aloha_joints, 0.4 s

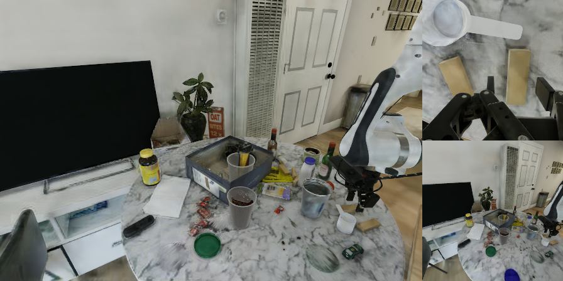R joints -18 23 1 -157 39 179 78, 314 -154 37, -2 2 -100, 71 -70 -2, 53. Camera 259 603 592, 66 -61 -45, -69 -72 -3
[-0.322, 0.401, 0.018, -2.732, 0.672, 3.127, 1.364, 0.59]

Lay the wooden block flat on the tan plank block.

[-0.409, 0.475, 0.105, -2.706, 0.689, 3.212, 1.338, 0.59]
